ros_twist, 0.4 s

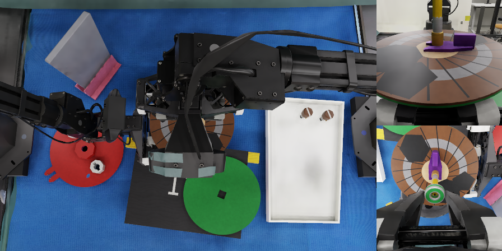R 0 -1 258, -1 0 -100, 0 100 0, 27. L -1 2 139, 1 -100 2, -100 -1 1, 7. Camera -141 -7 792, 21 2 -98, 1 -100 -2

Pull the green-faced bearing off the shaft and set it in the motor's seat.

right_twist: {linear: {x: 0.045, y: -0.015, z: 0.037}, angular: {x: 0.00, y: 0.01, z: -0.83}}
right_gripper: {position: 0.000}
left_twist: {linear: {x: -0.002, y: 0.000, z: -0.005}, angular: {x: 0.01, y: 0.00, z: 0.01}}
left_gripper: {position: 0.000}
